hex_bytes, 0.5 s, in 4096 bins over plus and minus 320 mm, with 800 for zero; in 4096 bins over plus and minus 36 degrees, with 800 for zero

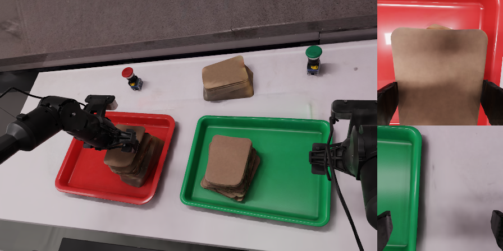R 124 586 232, 7 93 35, 98 0 -19, 100. L -382 617 356, 4 99 15, 97 0 -24, 84. Camera 716, -27 82 51, 95 31 0

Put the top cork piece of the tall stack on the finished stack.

800800800800800800003803A5776B7EC80E8313A0
